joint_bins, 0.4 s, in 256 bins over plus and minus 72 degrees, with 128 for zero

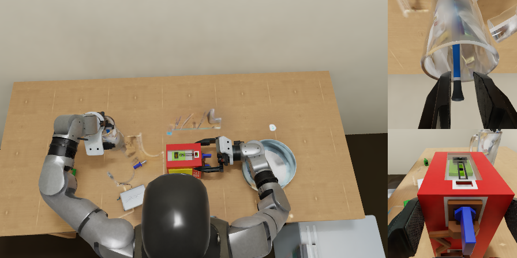R joints -33 -34 27 33 37 -18 78, 259 -47 116, 0 99 -12, 100 0 -2, 72. L joints -81 67 -60 29 70 -66 -28, 368 243 147, 44 3 -90, -2 100 2, 21. Camera -42 -15 1046, 39 -3 -92, -4 -100 1

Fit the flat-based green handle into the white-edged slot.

128 128 128 128 128 128 128 99 115 136 126 128 84 120 92 68
